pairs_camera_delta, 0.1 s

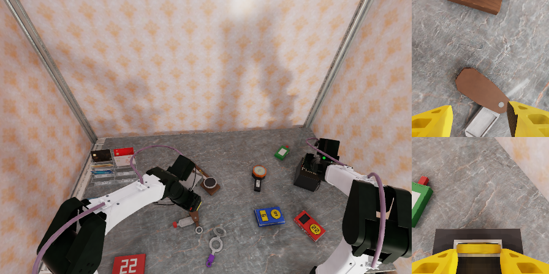R 455 108 856, 31 1 95, 91 29 -30, 35. L -61 243 764, 28 52 81, 84 28 -46, 44. Camera 800, -1 -69 -72

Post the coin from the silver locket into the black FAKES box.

R: position x=+0 y=+4 z=+5 rotation rx=-0.1 ry=-0.1 rz=-0.2 grip=-5 | L: position x=+0 y=+0 z=+0 rotation rx=+0.1 ry=+0.0 rz=+0.0 grip=-1
